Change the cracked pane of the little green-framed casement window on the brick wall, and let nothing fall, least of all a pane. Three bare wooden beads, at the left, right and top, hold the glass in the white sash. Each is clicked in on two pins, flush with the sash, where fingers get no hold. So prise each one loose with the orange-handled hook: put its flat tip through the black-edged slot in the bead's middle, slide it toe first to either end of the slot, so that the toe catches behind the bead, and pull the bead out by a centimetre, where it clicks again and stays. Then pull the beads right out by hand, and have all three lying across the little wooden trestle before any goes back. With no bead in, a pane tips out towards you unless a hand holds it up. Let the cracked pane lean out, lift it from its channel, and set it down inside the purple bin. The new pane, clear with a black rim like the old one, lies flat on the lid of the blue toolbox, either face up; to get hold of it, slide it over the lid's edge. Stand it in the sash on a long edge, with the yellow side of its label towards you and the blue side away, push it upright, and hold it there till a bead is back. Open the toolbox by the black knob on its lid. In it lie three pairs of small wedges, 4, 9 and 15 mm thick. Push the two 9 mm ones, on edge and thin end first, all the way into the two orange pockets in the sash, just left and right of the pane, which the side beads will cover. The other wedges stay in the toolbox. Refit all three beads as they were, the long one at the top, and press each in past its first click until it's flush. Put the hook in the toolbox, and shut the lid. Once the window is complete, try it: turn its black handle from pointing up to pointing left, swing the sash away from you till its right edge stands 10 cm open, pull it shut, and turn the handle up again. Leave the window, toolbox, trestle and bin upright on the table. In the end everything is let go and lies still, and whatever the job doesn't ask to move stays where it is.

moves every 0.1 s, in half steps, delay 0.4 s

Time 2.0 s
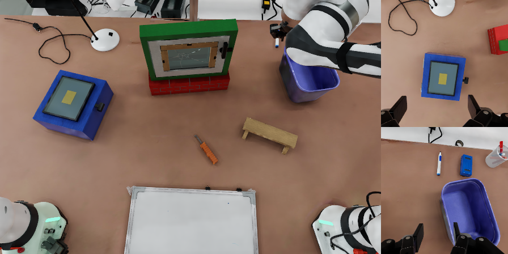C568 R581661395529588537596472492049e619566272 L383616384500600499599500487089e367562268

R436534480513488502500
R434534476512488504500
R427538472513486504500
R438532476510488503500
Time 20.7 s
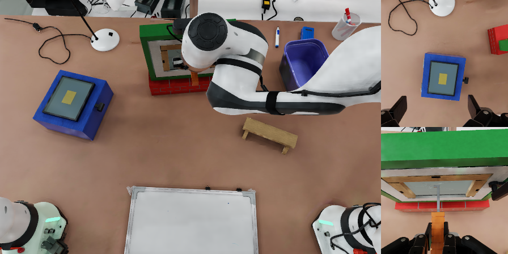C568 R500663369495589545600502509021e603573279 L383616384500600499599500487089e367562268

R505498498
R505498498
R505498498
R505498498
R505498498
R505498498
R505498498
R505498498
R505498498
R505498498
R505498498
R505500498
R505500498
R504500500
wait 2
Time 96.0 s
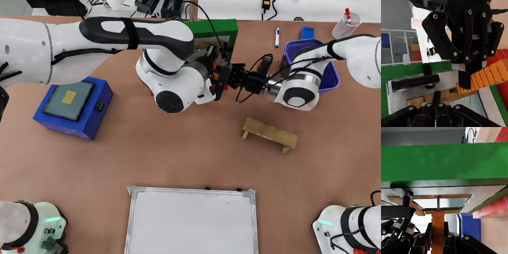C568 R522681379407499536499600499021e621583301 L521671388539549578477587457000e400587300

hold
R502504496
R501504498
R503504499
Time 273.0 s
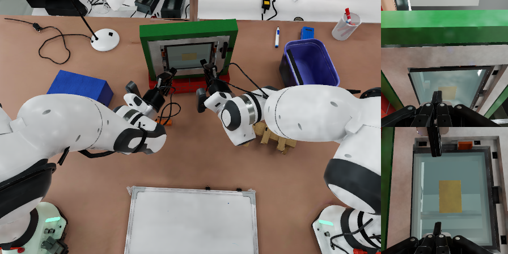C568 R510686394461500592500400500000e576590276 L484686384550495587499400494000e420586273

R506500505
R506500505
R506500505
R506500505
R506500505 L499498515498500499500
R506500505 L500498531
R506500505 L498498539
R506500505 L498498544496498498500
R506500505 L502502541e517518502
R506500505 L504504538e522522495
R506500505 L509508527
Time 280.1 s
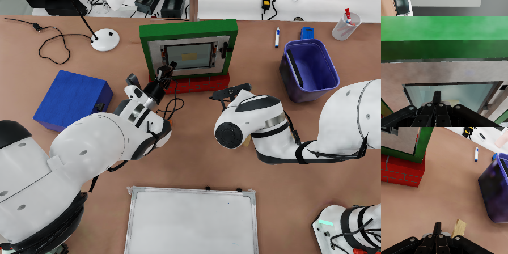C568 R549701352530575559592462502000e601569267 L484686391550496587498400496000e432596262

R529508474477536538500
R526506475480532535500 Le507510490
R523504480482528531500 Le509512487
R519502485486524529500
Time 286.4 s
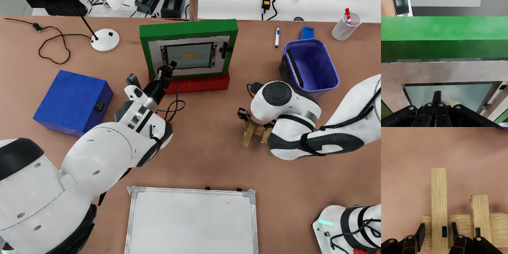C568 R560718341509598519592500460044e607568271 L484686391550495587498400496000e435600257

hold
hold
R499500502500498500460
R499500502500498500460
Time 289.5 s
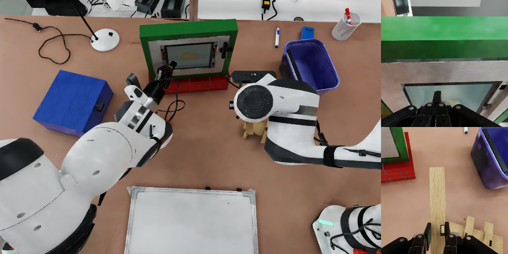C568 R549680343525585547597477491024e618562256 L484686391550495587498400496001e435600257

R451412509525466463490
R451422509524466465490
R449436513524466465490
R448448514525466463490
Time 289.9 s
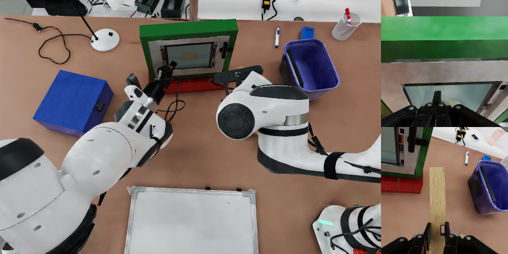C568 R542665345529573563592461503024e618562254 L484686391550495587498400496001e435600257

R446464518525466463490
R443476521523468462490
R439490523523468462490
R436498526524468461490
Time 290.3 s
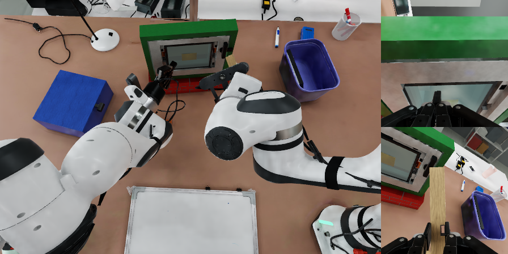C568 R536654347526559577583446513024e617562253 L484686391550495587498400496001e435600257

R434506530526468461490
R434510530526468461490
R433518531526468461490
R433522531525468463490
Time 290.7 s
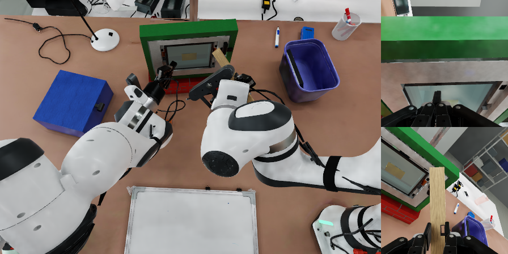C568 R529649350520544587570431519024e614563254 L484686391550495587498400496001e435600257

R432528533525468463490
R433532536525468463490
R434536539525468463490
R435538541525468463490
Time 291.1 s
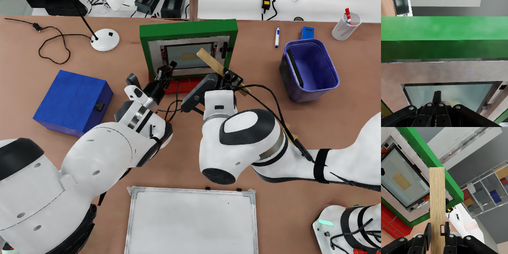C568 R522650355510529595552417520024e608564256 L484686391550495587498400496001e435600257

R435540541525468463490
R435540541525468463490
R435542541524468465490
R434542543524468465490e448536546
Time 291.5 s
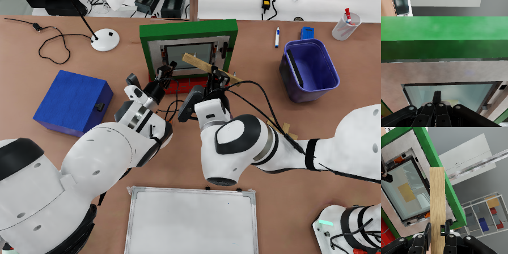C568 R514653359496515599534407516024e602567259 L484686391550495587498400496001e435600257

R439542550521472468490e452538548
R448540555517478475490
R456536552512484479490
R461530539507488486490
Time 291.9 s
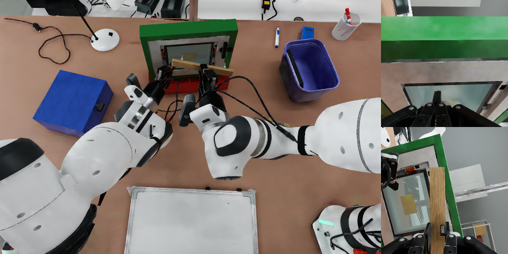C568 R506657364480504598515401507024e596570264 L484686391550495587498400496001e435600257

R466526532504492491490
R472522529501496494490
R479520530
R481520529
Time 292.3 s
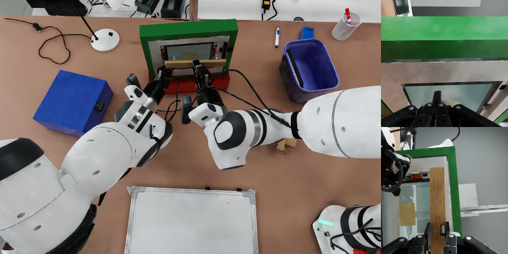C568 R502661371471499596504400500024e592574268 L484686391550495587498400496001e435600257

R483520530
R484522528
R482522527
R483522521
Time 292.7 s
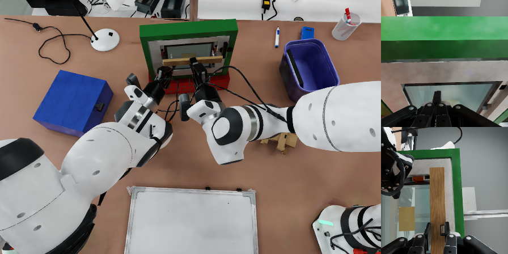C568 R500661375470498595503400499024e591575271 L484686391550495587498400496001e435600257

R483520516
R483520512
R485518508
R485518508
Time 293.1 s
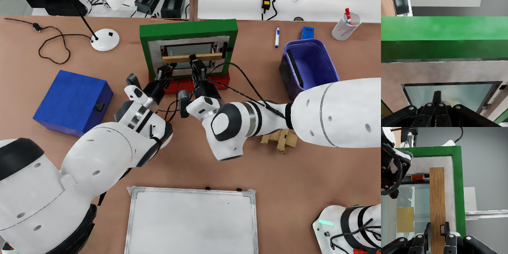C568 R500662377470498595503400499024e590576272 L484686391550495587498400496001e435600257

R487518509
R487516507
R490512506
R494506504
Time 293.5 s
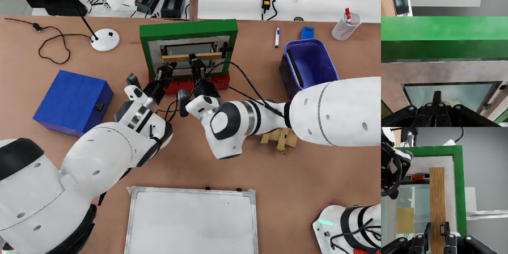C568 R499662378469499595502400499024e589577272 L484686391550495587498400496001e435600257

hold
R499496497
R502496496
R503496495
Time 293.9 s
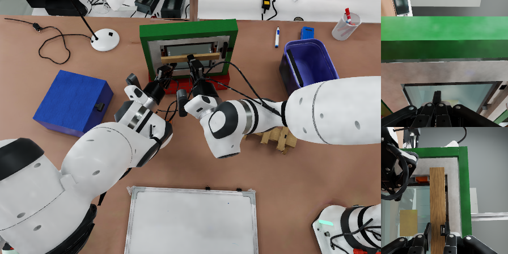C568 R498665379469499595501400500024e588578273 L484686391550495587498400496001e435600257

R503496495
R502494505
R502494514502502501490
R502494514
R500492518
R498494517
R496496516
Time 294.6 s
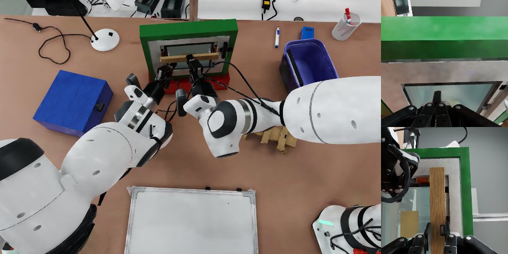C568 R498664380469499595501400499024e588578274 L484686391550495587498400496001e435600257

R496498516
R496498516
R497500519
R497502519
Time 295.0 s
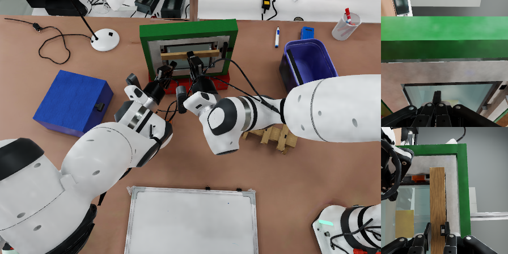C568 R498663382470498595502400499024e588578274 L484686391550495587498400496001e435600257

R498504517
R497504514
R498504513
R499504511
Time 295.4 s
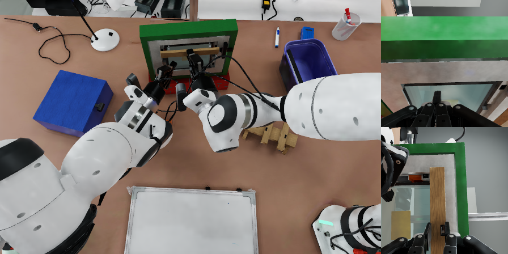C568 R498662383469499595501400499024e588578274 L484686391550495587498400496001e435600257

R499504511
R499504511
R500504509
R499504506
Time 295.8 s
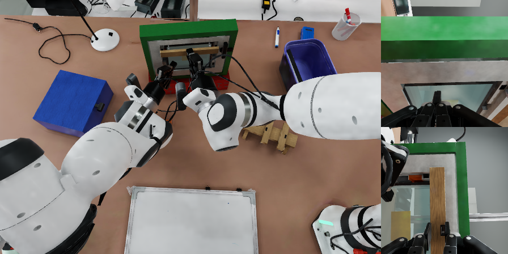C568 R497662384469498595501400499024e587579274 L484686391550495587498400496001e435600257

hold
hold
hold
R500500496
R500498496
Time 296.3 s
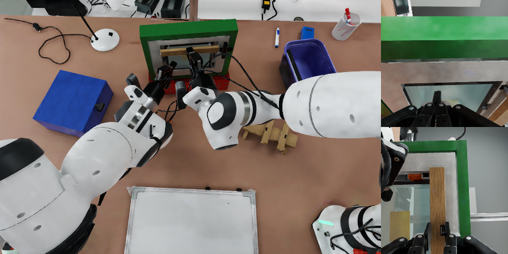C568 R497662385470498595501400499024e587579275 L484686391550495587498400496001e435600257

R500498496
hold
R501498507
R502500514
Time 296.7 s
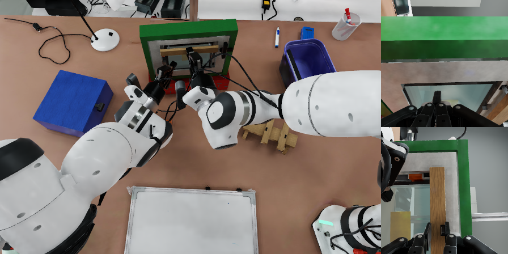C568 R497663385470498595502400499024e587580275 L484686391550495587498400496001e435600257

R501500516
R499502520
R496502521
R497502523
R498502521
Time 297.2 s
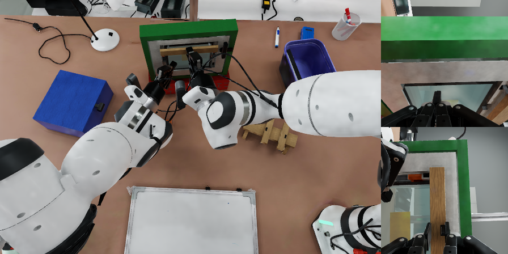C568 R497663386470498595502400499024e587580276 L484686391550495587498400496001e435600257

R499502520
R501502512
R501502507
R500502504
